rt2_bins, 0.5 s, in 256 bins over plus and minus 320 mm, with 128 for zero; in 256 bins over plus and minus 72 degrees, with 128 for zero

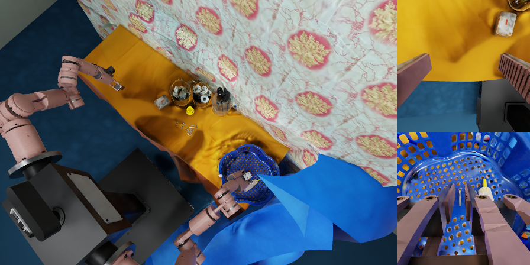R 575 -338 75, 59 -13 -80, -23 -97 -1, 13. L 396 439 220, 30 -1 -95, 2 -100 1, 81. Camera 295 -259 1365, 18 19 -96, 73 -69 0

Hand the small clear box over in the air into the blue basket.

0 126 129 140 128 129 128 0 128 128 128 128 128 128 0
